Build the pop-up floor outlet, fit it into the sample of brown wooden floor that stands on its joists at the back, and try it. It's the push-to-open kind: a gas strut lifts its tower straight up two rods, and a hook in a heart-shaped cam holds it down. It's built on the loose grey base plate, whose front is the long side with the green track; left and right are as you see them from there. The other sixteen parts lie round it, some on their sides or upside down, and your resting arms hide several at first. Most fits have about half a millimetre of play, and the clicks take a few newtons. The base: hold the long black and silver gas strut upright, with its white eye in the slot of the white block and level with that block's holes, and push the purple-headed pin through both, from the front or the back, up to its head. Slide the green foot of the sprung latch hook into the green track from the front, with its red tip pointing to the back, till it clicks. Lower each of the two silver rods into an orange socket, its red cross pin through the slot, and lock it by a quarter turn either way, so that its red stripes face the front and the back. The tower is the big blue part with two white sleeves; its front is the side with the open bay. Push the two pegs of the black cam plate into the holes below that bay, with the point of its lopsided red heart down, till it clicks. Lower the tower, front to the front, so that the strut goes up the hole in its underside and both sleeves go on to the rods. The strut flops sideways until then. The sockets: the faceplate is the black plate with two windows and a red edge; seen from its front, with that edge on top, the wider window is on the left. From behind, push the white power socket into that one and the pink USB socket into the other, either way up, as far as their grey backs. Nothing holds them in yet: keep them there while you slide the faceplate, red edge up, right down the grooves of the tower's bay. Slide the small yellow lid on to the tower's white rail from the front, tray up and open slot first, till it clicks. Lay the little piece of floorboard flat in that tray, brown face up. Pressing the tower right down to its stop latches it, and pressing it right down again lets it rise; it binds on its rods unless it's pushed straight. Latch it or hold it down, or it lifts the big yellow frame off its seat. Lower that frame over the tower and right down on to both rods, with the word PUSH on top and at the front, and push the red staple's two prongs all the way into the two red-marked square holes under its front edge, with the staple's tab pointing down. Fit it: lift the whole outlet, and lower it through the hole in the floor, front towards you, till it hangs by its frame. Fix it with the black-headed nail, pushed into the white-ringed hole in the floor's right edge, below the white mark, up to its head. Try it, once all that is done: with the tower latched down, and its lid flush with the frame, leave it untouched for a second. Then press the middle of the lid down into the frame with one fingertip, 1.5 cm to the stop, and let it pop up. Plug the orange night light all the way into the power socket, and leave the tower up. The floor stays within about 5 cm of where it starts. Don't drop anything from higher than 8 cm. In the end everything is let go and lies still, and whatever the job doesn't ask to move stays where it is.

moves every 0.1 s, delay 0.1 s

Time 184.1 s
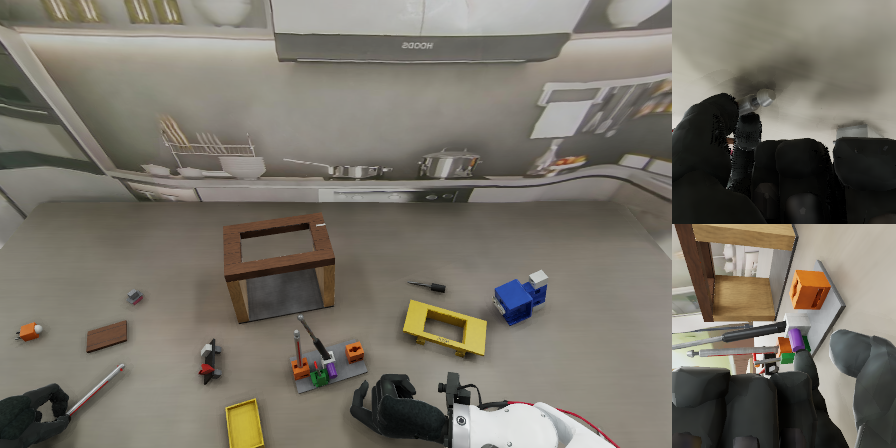C544 R515668320474565571594533504019e594606235 L386672312563561548432515571003e419613197

L499502500
L500502499
L500502499
L500502499
L500502499
L500502499
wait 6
L500501499499500500517
L500500499499500500517
L500495499499500500510
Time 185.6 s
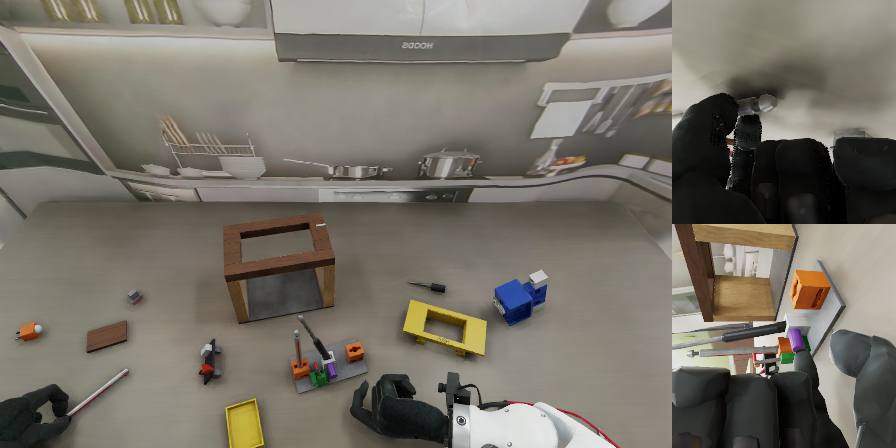C544 R515668320474565571594533504019e594606235 L386673311563561548431516571014e419614198

L500489501
L500490501
L500495501
L500498501
L500497501
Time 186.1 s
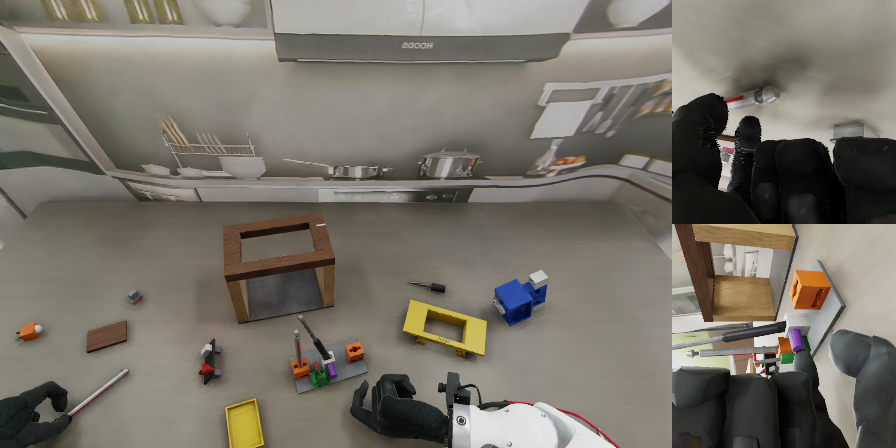C544 R515668320474565571594533504019e594606235 L386671311563561548431516571015e419613197

L500497501
L500498501
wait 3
L499501499496498498500
L499503498491496497500
L500503499489495497500
L501502501489495496500
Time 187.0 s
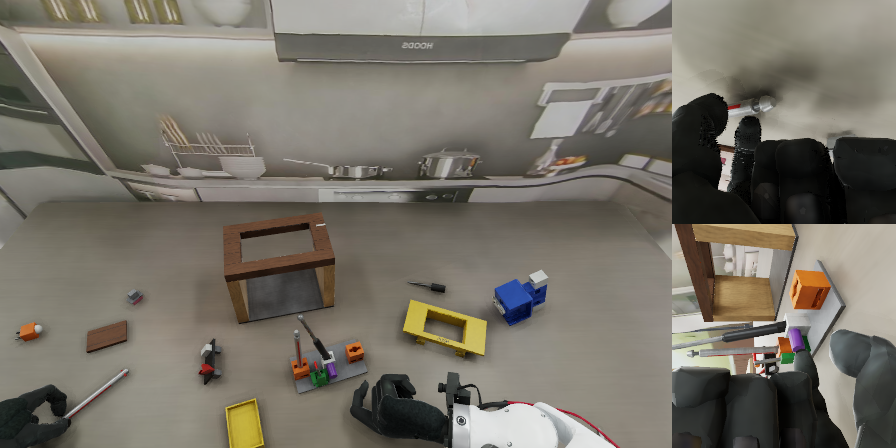C544 R515668320474565571594533504019e594606235 L386673310563564544428527564015e419613197

L501502502495498498500
L501503502
L501505500
L501505500
L501505500
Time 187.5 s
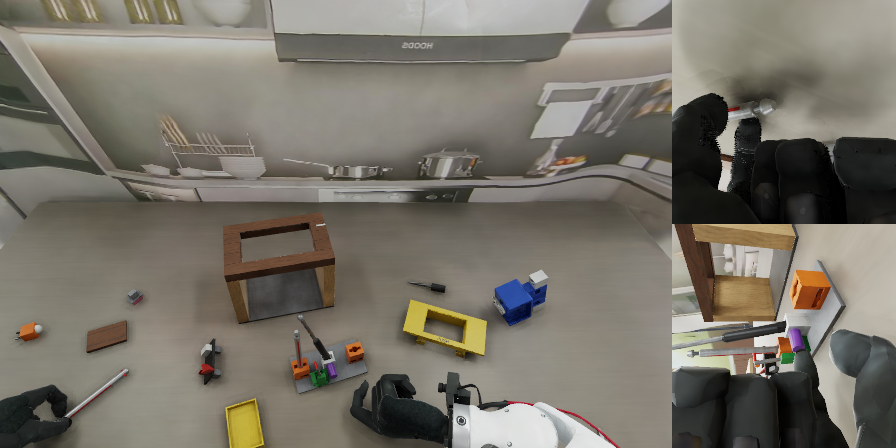C544 R515668320474565571594533504019e594606235 L386673311563565543427530562015e419614198

L502504499
L502504499
L502504499
L502504499
L502504499
L502504499
L502504499
L502504499
L502504499
L502504499
L502504499
L502504499
L502504499498500500495
L502504499498500500495
L502504499499501500493
L502504498499501500494
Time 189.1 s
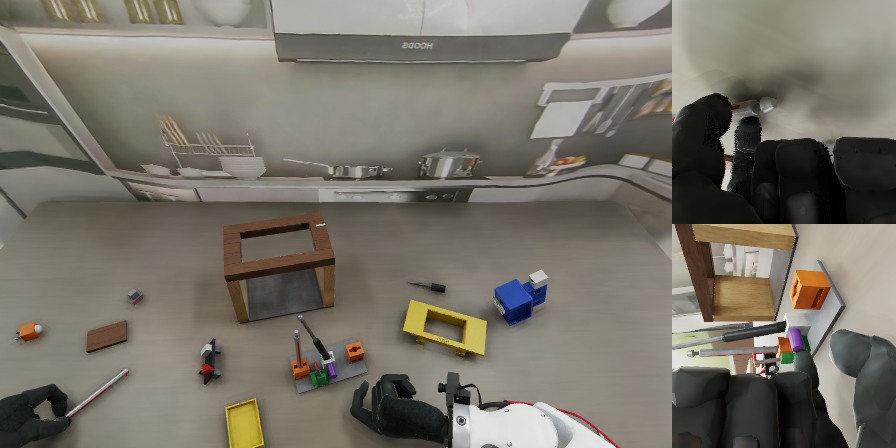C544 R515668320474565571594533504019e594606235 L386673311563565543427530562005e419614199

L500503498499500500496
L500503498
L500503498
L500503498
L500503498499500500505
L500503498
L500503498
L500503498
L500503498
L500503498
L500503498
L500503498
L500503498
L500503498
L500503498
L500503498
L500503498
L503503497
L505503495499501500500
L509503493499502499500
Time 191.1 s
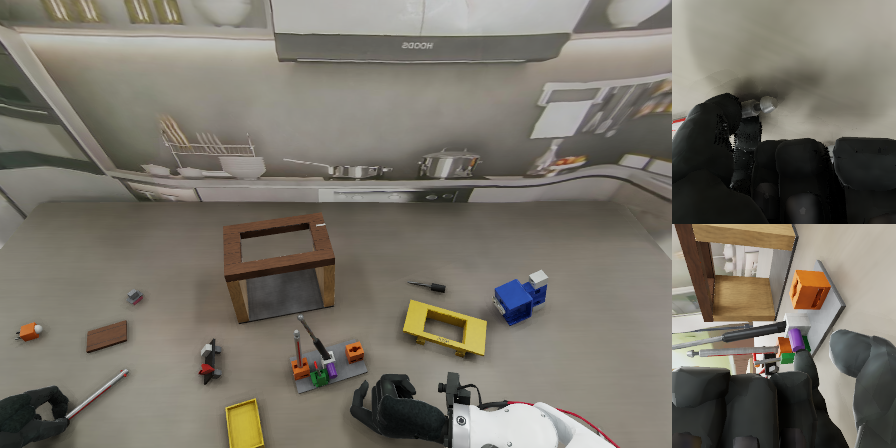C544 R515668320474565571594533504019e594606235 L386673311563565542428530562004e419614198

L512503492499503499500
L516503491499503499500
L517503490500504499500
L517503490500504500500
L514503491
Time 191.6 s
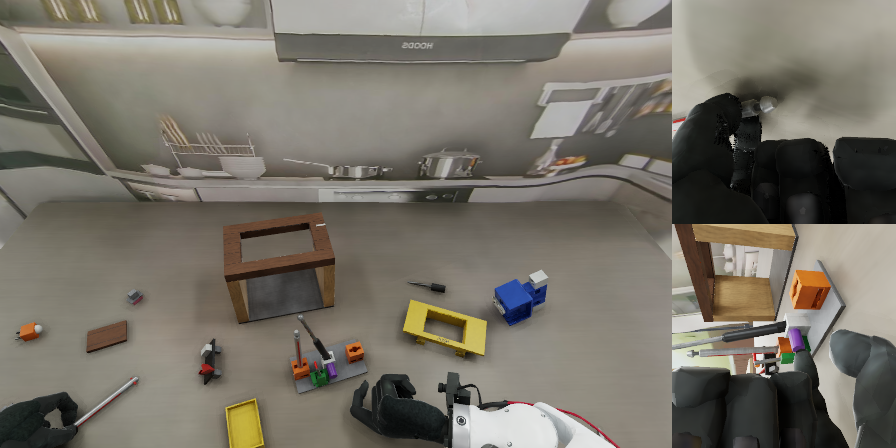C544 R515668320474565571594533504019e594606235 L392673308565565539431530566004e420613195

L513503492499502499500
L508503495
L507503495
L509503494499502499500
L510503494
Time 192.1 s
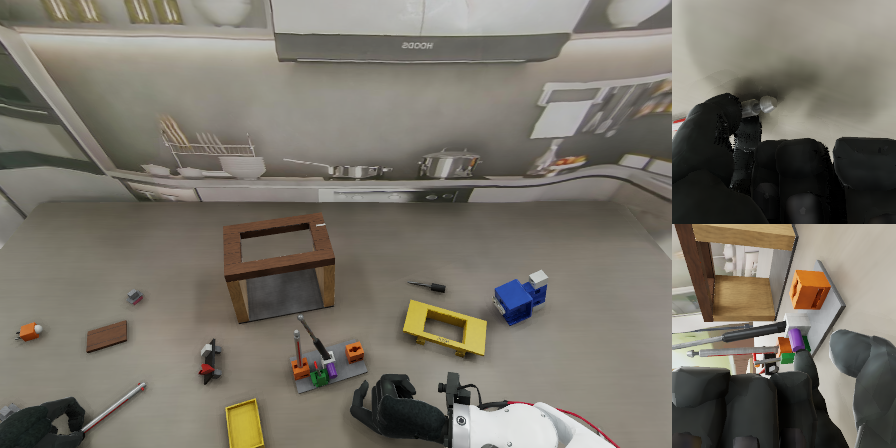C544 R515668320474565571594533504019e594606235 L396673306566565537433530568004e422612193

L509503494499502500500
L509503494
L506503495
L504503497
L503503497
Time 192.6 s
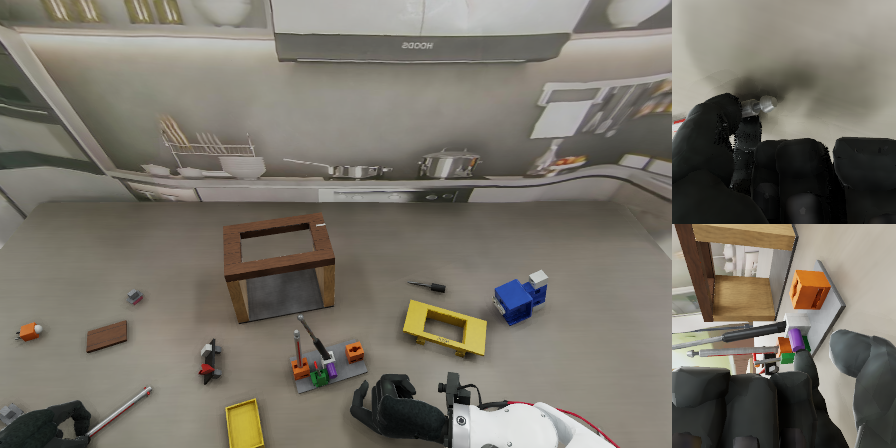C544 R515668320474565571594533504019e594606235 L398673305567565536434530569004e422611191

L503503497
L503503498
L502503498
L502503498
L502503498
L502503498
L502503498
L502503498
L502503498
L502503498
L506503496499502499500
L510503494
L516503490499504499500
L520503488499505500500
L523503486499505500500
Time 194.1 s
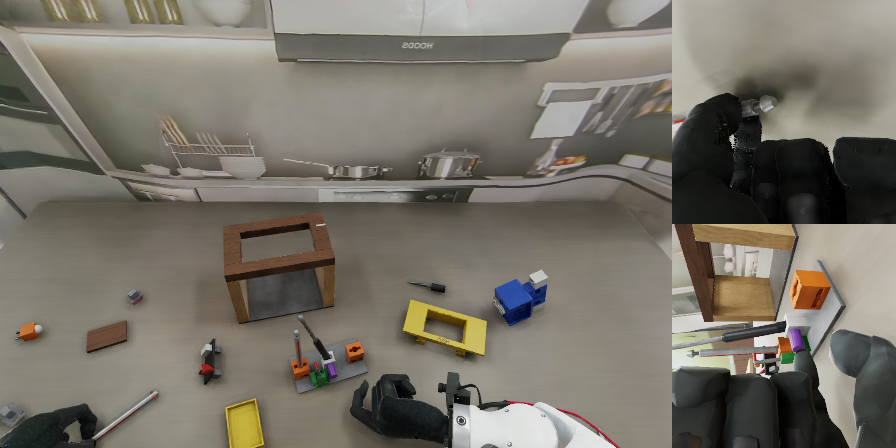C544 R515668320474565571594533504019e594606235 L403673302568565533437530572004e423610189

L525503485500505499500
L523503486500505499500
L519503488499504499500
L516503490499503500500
L513503491499503500500
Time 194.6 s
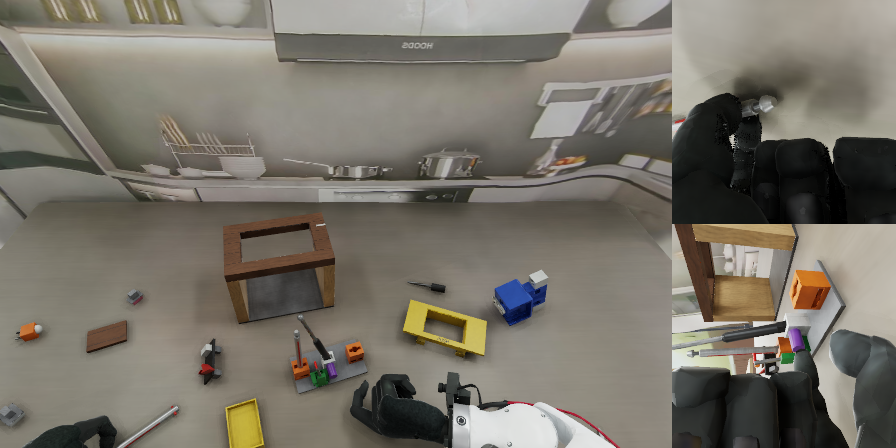C544 R515668320474565571594533504019e594606235 L412673298570565528442529576004e425608185

L512503492
L510503493499502499500
L509503493
L507503494
L507503495499502500500
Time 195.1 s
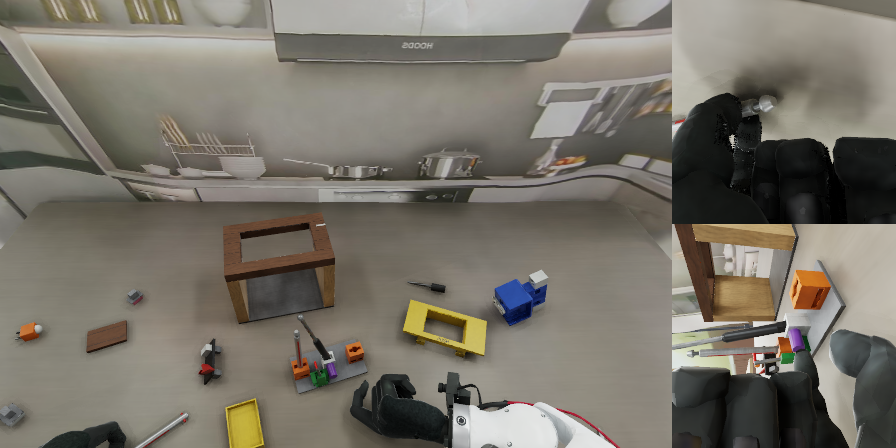C544 R515668320474565571594533504019e594606235 L416673296572565527444530578004e426606183

L508503494
L507503494
L505503495
L503503497
L502503497
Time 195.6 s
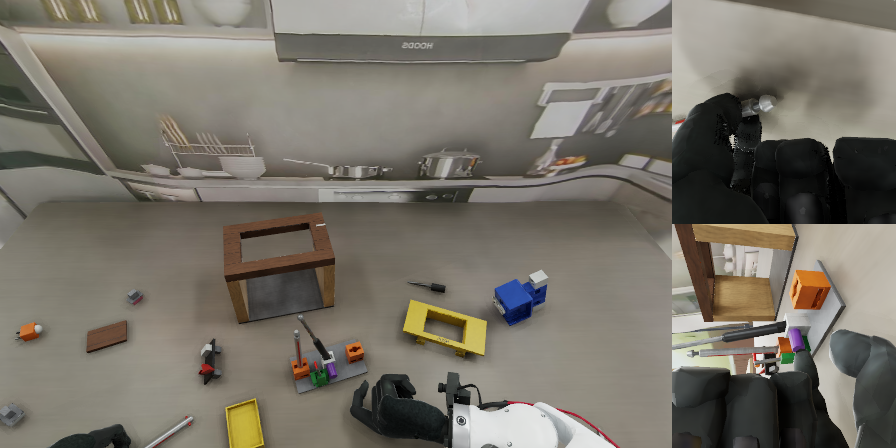C544 R515668320474565571594533504019e594606235 L418673295572565526445530578004e427606182

L502503497
L502503497
L502503497
L502503497
L502503497
L502503497
L502503497
L502503497
L502503497
L502503497
L502501497499501500521
L502500497499501500521
L502500498499501499512
L502500499499500499506
L502500500500500500505
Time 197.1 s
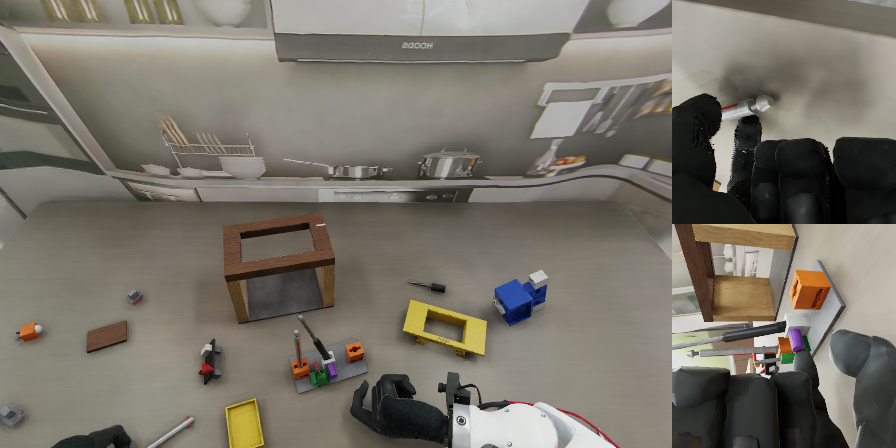C544 R515668320474565571594533504019e594606234 L418673294572565524446531578016e427605181

hold
hold
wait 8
R503485498498502503500 L501495500
R506471497496505506500 L500491500
R508464497496506507500 L499488501
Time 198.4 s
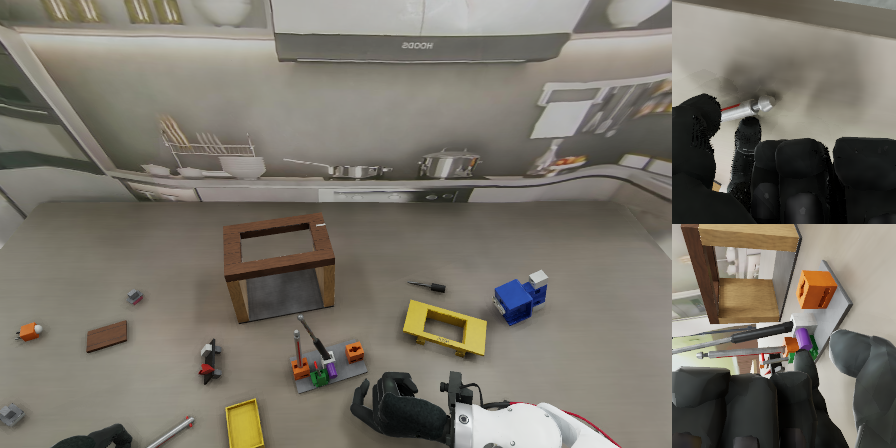C544 R516662320474566570593537499019e596604233 L418672293572565524446531578020e427605181

R504476497498504504500 L498489502
R505477497498504504500 L496488501
R506470496496505506500 L494485501
R508464496496506506500 L492482501
R504476496498503504500 L494487502
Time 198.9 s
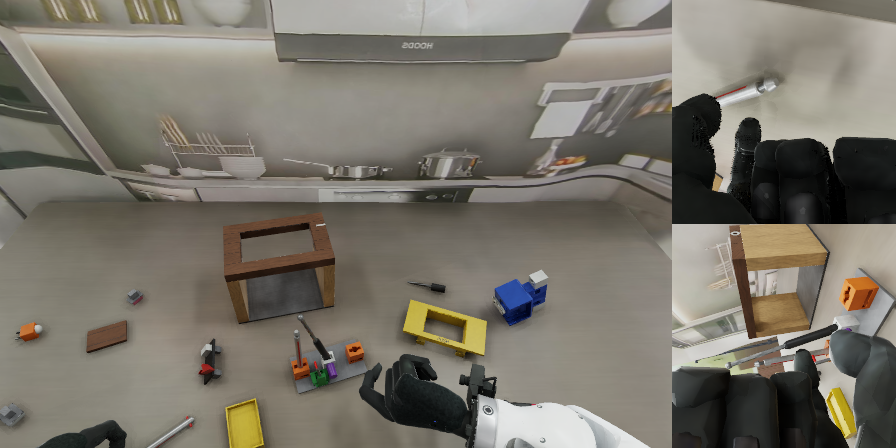C544 R520647319473568568588547487019e603598227 L417667293572565524446532578020e426604180

R503477496497503505500 L488487501
R505470497494506507500 L482484499
R506465497495507507500 L478483499
R500467497493507508500 L487489500
R495469498490508510500 L495494502
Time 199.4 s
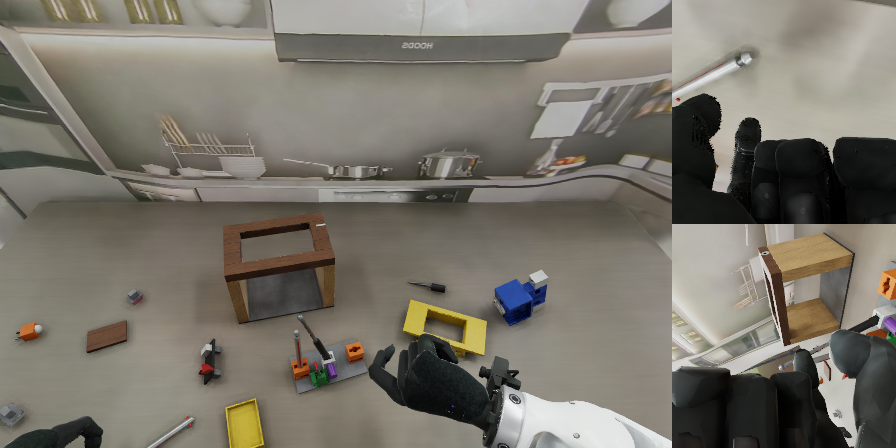C544 R522633317472572564579555473019e608592223 L410661292572565524445531578020e424602179

R491471499488509511500 L499496502
R489475499488508511500 L499496502
R485480499488507510500 L499497502
R481484499487507509500 L500497502
R477488498486507509500 L500497502
